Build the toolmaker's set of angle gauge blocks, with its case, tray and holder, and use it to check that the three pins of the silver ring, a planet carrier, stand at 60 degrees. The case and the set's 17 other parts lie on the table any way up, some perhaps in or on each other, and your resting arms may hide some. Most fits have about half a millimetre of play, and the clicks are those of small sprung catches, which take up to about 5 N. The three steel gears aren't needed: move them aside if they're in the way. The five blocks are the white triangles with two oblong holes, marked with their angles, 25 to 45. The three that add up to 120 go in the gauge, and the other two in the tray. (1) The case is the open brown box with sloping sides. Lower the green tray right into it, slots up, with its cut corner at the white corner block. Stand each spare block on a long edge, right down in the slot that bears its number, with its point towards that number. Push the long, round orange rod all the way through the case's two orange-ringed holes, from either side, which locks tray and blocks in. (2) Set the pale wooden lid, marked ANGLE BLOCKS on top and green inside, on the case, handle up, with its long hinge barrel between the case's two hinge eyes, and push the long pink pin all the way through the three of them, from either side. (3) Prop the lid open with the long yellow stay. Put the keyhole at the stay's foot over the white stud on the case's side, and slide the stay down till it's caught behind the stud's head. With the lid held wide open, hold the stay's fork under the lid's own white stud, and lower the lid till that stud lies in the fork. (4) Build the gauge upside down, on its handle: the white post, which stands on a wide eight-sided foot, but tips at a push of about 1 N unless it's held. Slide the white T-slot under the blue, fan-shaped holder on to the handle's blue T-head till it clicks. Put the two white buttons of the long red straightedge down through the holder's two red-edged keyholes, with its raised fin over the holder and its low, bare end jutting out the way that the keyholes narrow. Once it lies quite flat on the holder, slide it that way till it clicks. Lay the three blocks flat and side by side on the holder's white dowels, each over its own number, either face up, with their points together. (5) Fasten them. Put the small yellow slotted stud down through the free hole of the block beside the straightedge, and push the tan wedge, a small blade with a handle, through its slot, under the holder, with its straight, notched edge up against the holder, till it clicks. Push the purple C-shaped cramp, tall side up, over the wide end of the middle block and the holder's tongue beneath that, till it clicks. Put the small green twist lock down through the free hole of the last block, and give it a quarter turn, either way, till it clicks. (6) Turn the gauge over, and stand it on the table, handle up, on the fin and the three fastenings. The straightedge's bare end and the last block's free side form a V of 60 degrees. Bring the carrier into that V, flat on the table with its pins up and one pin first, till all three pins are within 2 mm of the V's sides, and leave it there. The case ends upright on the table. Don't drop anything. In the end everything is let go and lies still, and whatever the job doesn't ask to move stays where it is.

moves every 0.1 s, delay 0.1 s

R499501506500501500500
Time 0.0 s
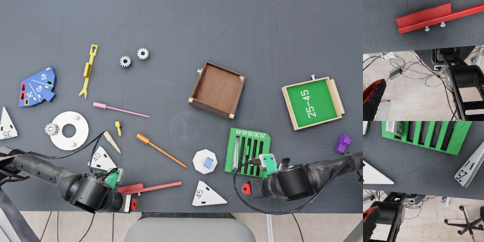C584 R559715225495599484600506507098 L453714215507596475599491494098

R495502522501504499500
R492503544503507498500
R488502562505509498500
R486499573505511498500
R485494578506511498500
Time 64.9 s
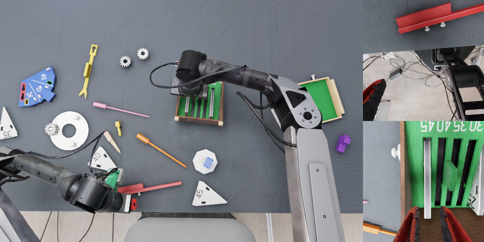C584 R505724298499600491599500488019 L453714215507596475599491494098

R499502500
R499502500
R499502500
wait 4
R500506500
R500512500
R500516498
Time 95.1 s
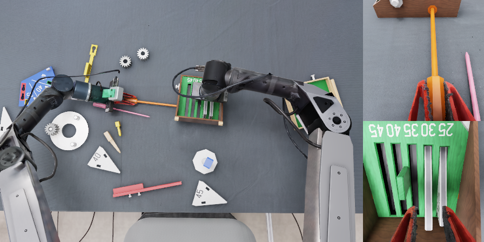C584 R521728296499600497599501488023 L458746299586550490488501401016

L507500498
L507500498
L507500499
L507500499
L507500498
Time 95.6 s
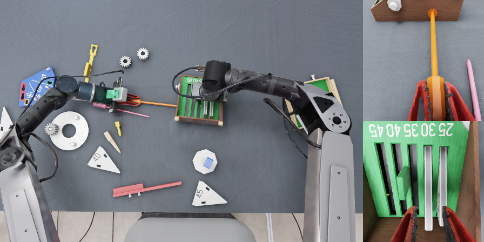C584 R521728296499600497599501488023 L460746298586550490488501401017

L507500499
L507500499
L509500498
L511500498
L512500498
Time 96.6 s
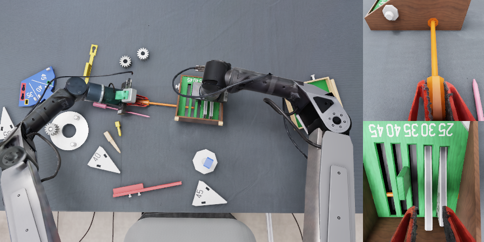C584 R521728296499600497599501488023 L468746297586550490489501401017

L513500498
L514500498
L514500498
L514500498
L514500498
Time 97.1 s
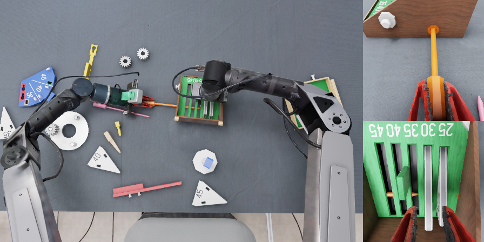C584 R521728296499600497599501488023 L473746297586550491489501401017

L514499498
L514499498
L514500498
L514500498
L514500498
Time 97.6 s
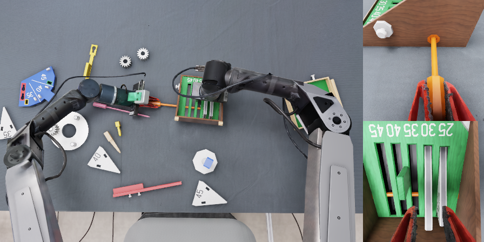C584 R521728296499600497599501488023 L478746296586550491489501401017

L514500498
L515500498
L514499498
L513499498
L510499498
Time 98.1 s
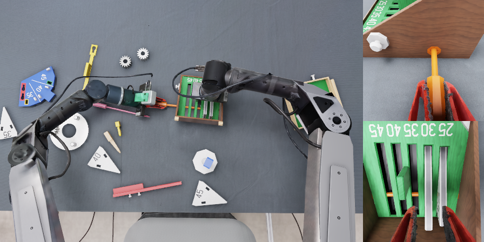C584 R521728296499600497599501488023 L484746296586550491489501401017

L510500498
L510500498
L511500498
L508499499
L507499499
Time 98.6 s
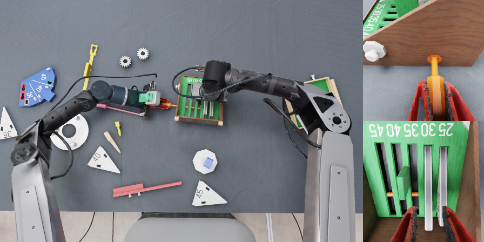C584 R521728296499600497599501488023 L487746295586550490489501401016

L507500498
L508500498
L508499498
L507499498
L507499498
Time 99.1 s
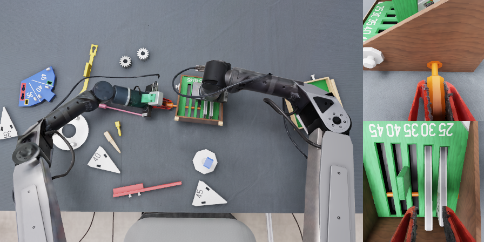C584 R521728296499600497599501488023 L488746295586550491489501401016

L507499498
L507500499
L507500499
L506499498
L506499498
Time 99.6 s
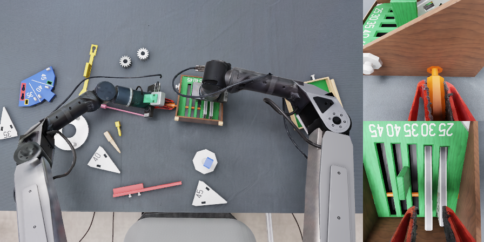C584 R521728296499600497599501488023 L490746295586550491489501401016

L505500499
L506500499
L506499499
L506499499
L505500498
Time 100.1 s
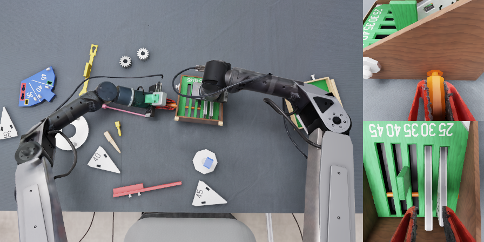C584 R521728296499600497599501488023 L491746295586550491489501401016

L506500498
L506499499
L506499499
L504499499
L504499499
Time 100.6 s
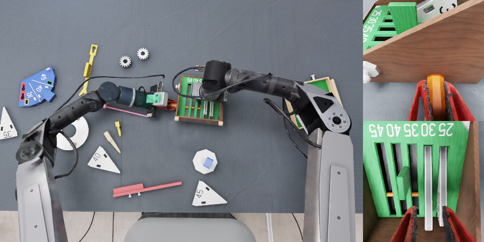C584 R521728296499600497599501488023 L492746295586550491489501401016

L503500499
L503500499
L503500499
L502499499
L502499499
L502500499
L502500499
L502499499
L502499499
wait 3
L501500499499500499524
L501500500499500499524
L500500501500499500518
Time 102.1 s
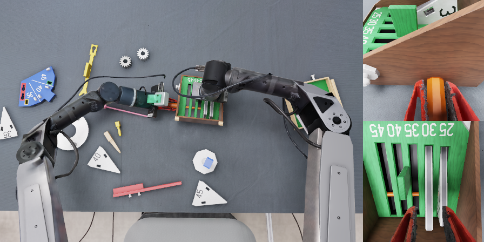C584 R521728296499600497599501488023 L494745294587549490488500401037

L495502503
L495501502
L495501502
L496501501
L493498502
L489495503
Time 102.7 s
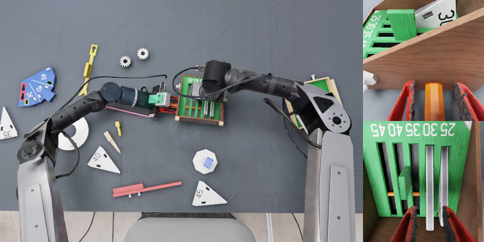C584 R521728296499600497599501488023 L494745294587549490488501401039

L487495503
L487494503
L488494502
L489495502
L490495501
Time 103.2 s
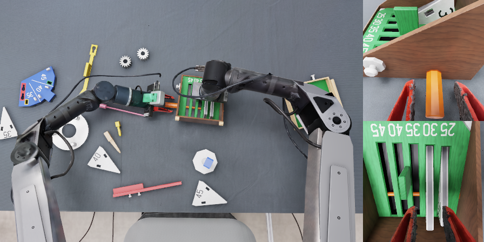C584 R521728296499600497599501488023 L489743295587549491489500401039

L492495501
L492495501
L493496501
L494497501
L494497501
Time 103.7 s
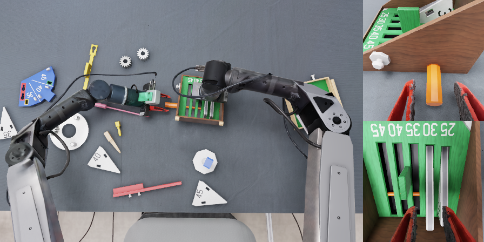C584 R521728296499600497599501488023 L486742295586549491490500401039

L495497501
L494497501
L495497500
L495497500
L496497500
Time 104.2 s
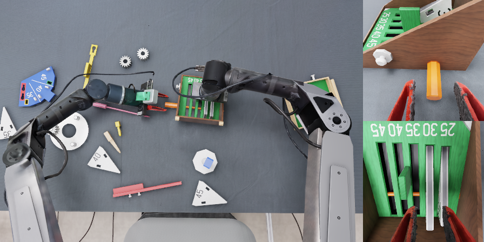C584 R521728296499600497599501488023 L485741296586549491489500401039

L496497500
L496497500
L496498501
L496498501
L496498501
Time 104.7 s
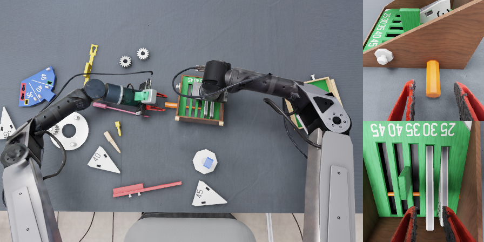C584 R521728296499600497599501488023 L484740296587549491489500401039

L495498501
L495498501
L495498501
L496498501
L496498500
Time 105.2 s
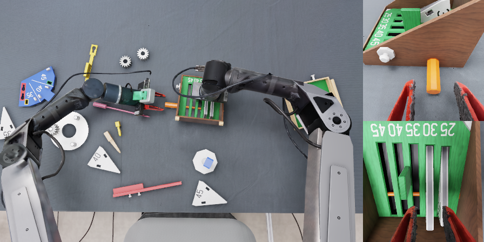C584 R521728296499600497599501488023 L483740296586549491489500401039

L497498500
L497499500
L498499500
hold
hold
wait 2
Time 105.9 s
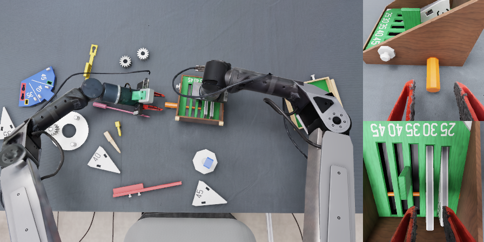C584 R521728296499600497599501488023 L482739296586549491489500401039

hold
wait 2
R504494505500501499500
R510483516501503499500
R512478520501503499500
R510484515
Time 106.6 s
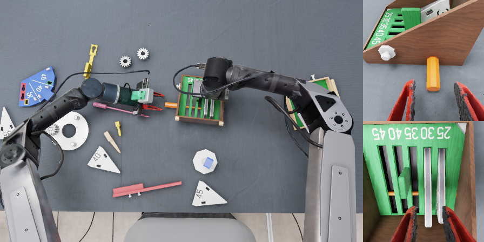C584 R523723299500600497599500486023 L482739296586549491489500401039

R505493506
R501499501
hold
hold
R509502504499504500500
R533507514496514501500
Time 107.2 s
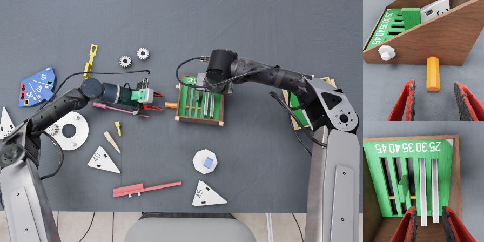C584 R524721301500600498599500484023 L482739296586549491489500401039

R566512526493527502500
R602517534491540503500
R628517534490548503500
R644515526492552504500
R647511515495552504500
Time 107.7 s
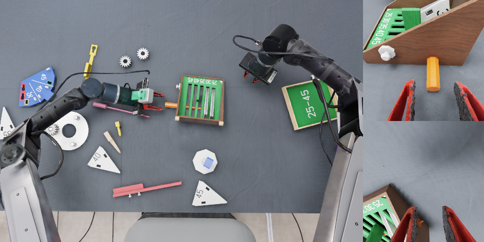C584 R568727315487598487570500429023 L482739296586549491489500401039

R638506502497547504500
R615503494499538502500
R576501492500524501500
R533501496500511500500
R506501499
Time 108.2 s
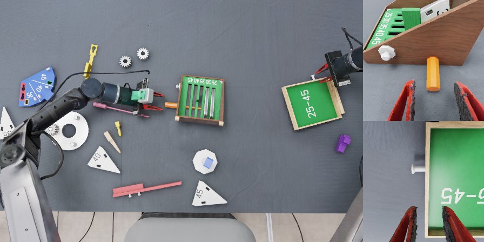C584 R615728314478597494523500403023 L482739296586549491489500401039

R497501501
R498501501
R498501501
R498501501
R498501501
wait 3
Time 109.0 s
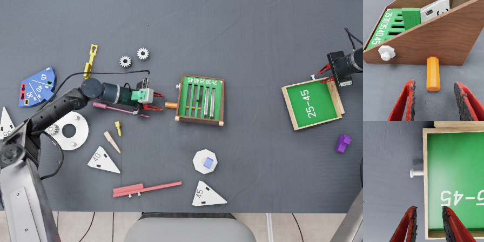C584 R614728314477597494523500403023 L482739296586549491489500401039

hold
R497506500
R495511500500499500500
R493514499
R492515499500498500500
R493515499
R496511499
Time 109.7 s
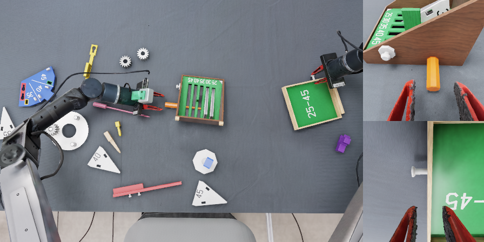C584 R610734314477597494525500403023 L482739296586549491489500401039

R498511499
R499511499
R499513499
R499513499
R499510499
